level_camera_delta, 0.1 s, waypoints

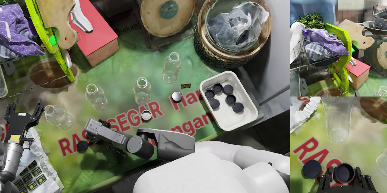R -200 1087 185, -72 62 33, 42 1 91, 49. L -345 804 217, 5 30 95, 100 1 -6, 62. Camera 1104, 0 96 28, 100 0 0

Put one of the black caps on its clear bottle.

R501499502500501500451 L514508496498510501499
